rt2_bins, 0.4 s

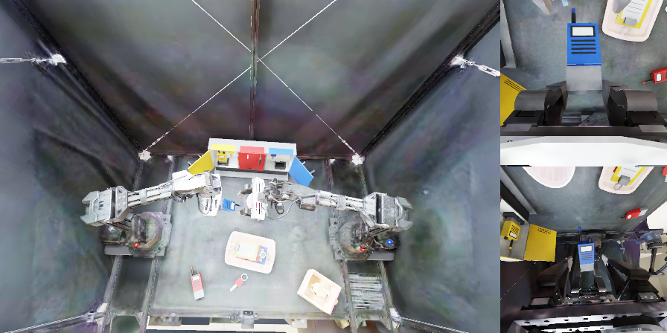R 82 45 279, 0 70 -71, -100 0 0, 62. L 81 133 295, 0 1 -100, -100 1 0, 39. Camera -177 9 1139, 44 0 -90, 2 -100 1

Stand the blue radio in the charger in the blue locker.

0 128 133 124 129 124 128 21 128 129 128 128 128 128 255
